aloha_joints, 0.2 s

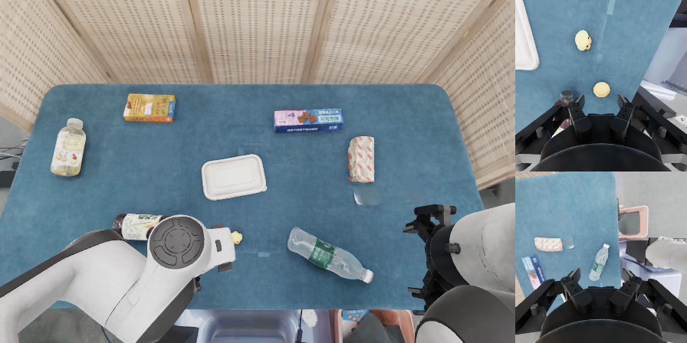R joints 1 -40 0 -153 -1 113 45, 335 -249 310, 0 -2 -100, -100 -2 0, 85. L joints 2 -11 -25 -168 4 151 -2, 290 156 80, -6 15 -99, -94 -35 1, 68. Camera 287 1 760, 35 3 -94, 12 -99 1
[0.037, -0.190, -0.442, -2.934, 0.077, 2.640, -0.038, 0.80, 0.010, -0.706, 0.007, -2.672, -0.018, 1.975, 0.787, 1.00]

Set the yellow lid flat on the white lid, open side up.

[0.063, -0.151, -0.463, -2.925, 0.133, 2.660, -0.096, 0.80, 0.010, -0.706, 0.007, -2.672, -0.018, 1.975, 0.787, 1.00]
